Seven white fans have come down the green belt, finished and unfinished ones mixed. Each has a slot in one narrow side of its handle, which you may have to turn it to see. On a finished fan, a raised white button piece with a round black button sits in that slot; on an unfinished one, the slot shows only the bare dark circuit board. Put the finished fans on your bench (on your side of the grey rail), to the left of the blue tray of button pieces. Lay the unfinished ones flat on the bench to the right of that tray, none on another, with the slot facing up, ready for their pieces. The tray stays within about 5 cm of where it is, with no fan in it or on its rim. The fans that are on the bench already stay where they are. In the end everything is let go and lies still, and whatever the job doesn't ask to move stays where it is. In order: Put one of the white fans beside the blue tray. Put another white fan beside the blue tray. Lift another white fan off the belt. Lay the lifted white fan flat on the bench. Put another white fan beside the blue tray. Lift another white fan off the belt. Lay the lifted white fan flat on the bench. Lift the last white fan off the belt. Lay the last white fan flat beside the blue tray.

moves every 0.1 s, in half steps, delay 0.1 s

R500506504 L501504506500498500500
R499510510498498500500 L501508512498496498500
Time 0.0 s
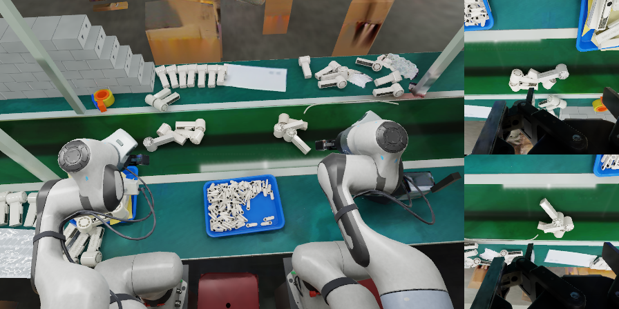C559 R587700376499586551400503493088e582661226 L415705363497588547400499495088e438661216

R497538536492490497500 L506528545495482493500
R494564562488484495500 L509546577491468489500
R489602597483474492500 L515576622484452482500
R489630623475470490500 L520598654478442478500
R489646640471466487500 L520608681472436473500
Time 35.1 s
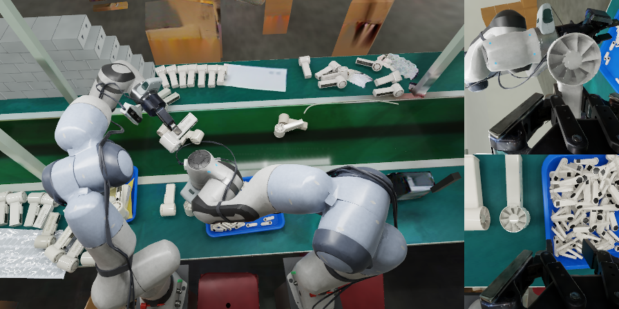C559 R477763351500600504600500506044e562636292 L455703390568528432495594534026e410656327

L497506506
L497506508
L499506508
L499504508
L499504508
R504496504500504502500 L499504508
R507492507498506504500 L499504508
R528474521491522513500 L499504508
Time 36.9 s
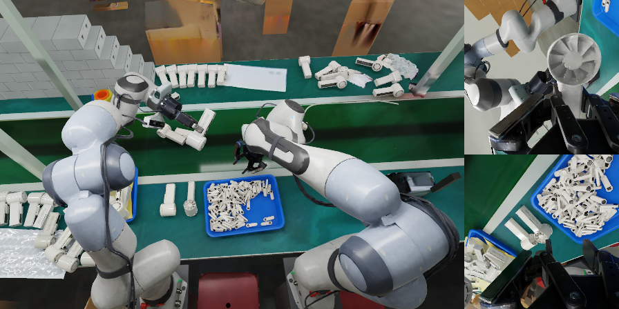C559 R511732376448585489560528425058e580635276 L480709398585519451517578560026e415653324

R591390577461580553508 L664540483559472453490
R589386582461580555500 L662542485559470453490
R591382587463580555500 L660542488559470453490
R589384586465578551500 L660542490559470453490
R589388586465576549500 L657542494559472453490
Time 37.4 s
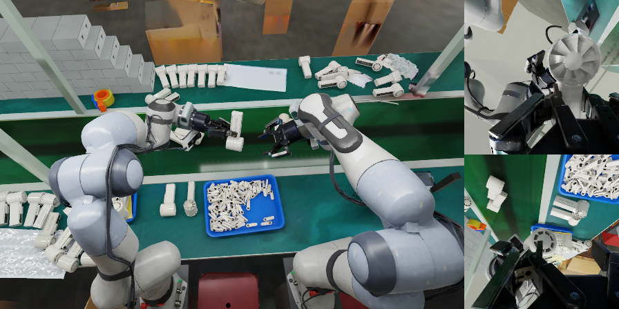C559 R531714390423563506506516402066e584636272 L512716400596502473523543587026e421650322

R574402573472564542500 L645538497554476457490
R559416562477552536500 L632536502548480458490
R536438543486534527500 L598528505535484467490
R519456532492522519500 L568520506526488474490
R508470523497512512500 L537508507518492484490
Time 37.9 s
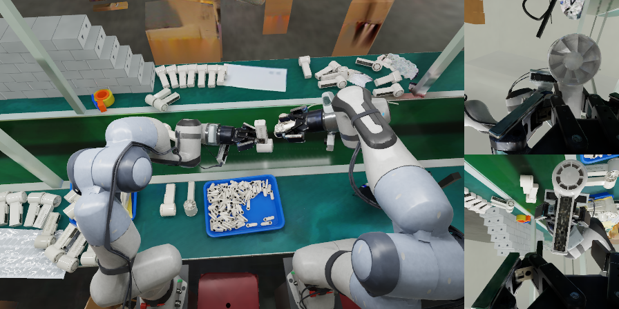C559 R542703399417551522474500403066e585637269 L534722399598485484518513598026e424654329

R502476518499508510500 L519498510511496491490
R502478518501506508500 L511492507508498497490
R502480518501504506500 L510490501506498499490
R502480518503504506500 L510492497
R503484514502504504500 L511494493
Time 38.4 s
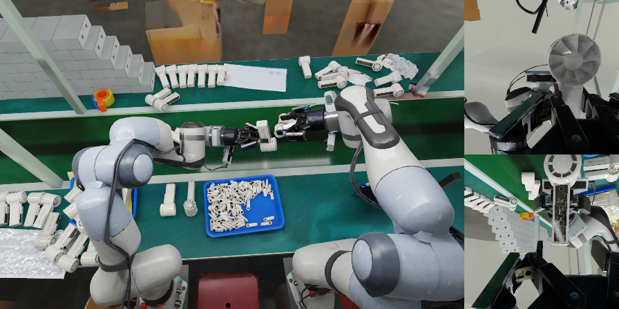C559 R542702400416549524472498404066e585637269 L535723401597482485517509598026e424657332

R501490510 L511496493
R497498506 L507496495
R496502504 L502498496
R496504504
R498506504 L496502498
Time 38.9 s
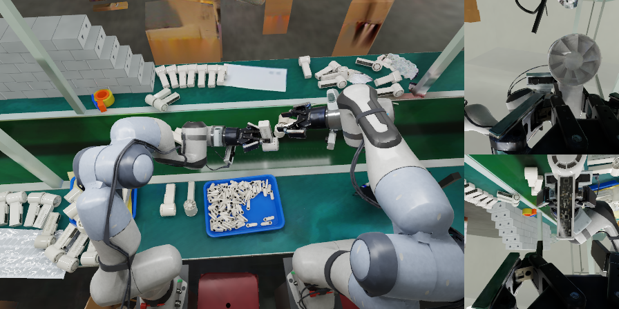C559 R542699401416547525471499404066e585637269 L537722400597482485516507598026e424657332

R500506504 L496502498
R502504504 L496500498
R502504504 L496500498
R502502504 L496500498
L496500498
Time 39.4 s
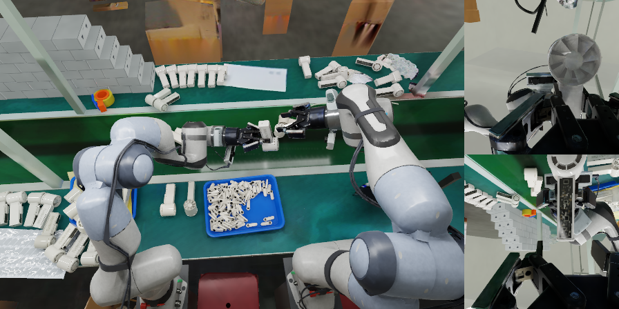C559 R542700401416548525471498404066e584636269 L537722400597482485516507598026e424657332

L496500498
hold
hold
hold
hold
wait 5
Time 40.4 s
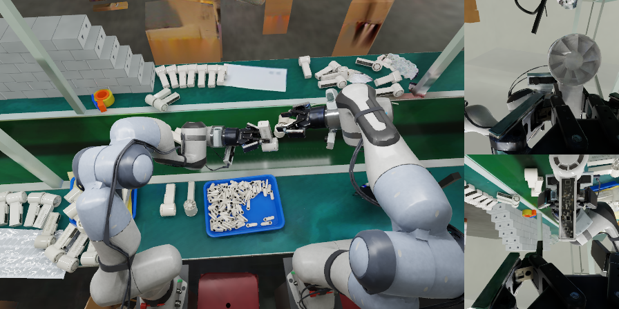C559 R542700402416548525471498404066e584636270 L537722400597483486516507598026e424657332

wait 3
R494500501500494502500
R489500507500490502500
R471512509496486502500
R456526516494484499500
R442538515492482495500
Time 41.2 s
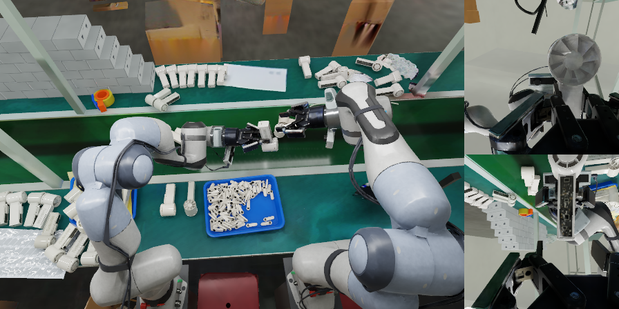C559 R541700401415547522474498403066e584636272 L537722400597483486516507598026e424657331

R432544514491482493500
R433544508491482493500
R439540505493484493500
R458526502494490495500
R476516502498494498500
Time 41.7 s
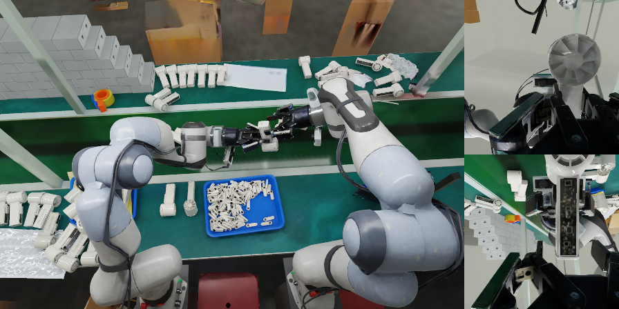C559 R529708402415551510484493401066e583635281 L537722400597483486516507598026e424657331

R488506501
R494500501
R494500501500498498460
R494500501500498498460
R494500501500498498460
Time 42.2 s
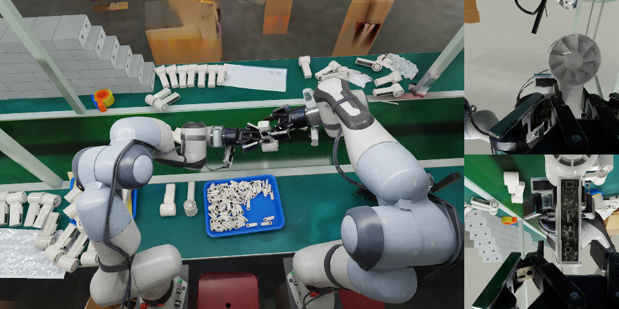C559 R528709402415551509485493401056e582635282 L537722400597483486516507598026e424657331

R494502499500498498460
R494504499498498498467
R496504500498500500474
R496504500498500500474
R498504498498500500474
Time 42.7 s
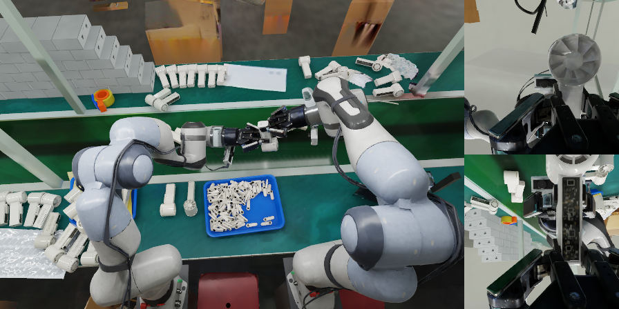C559 R528708403415551509485493401026e582635283 L536722400597483486516507598026e424657331

R498504498
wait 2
L504498498
L504498498500502500518
L502498498500502500518
L496500500500502500518
R502500498 L488504503500500500511
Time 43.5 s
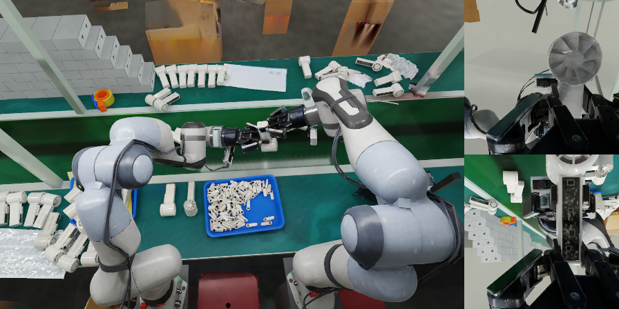C559 R527709402415551508486492401026e582635283 L536722399597482485516507598044e424657331

R522494500 L463510509
R540488498 L441516513
R563492494498506496490 L412522518
R582496485495506491490 L392530516
R598524479484518480490 L395534508501504506500
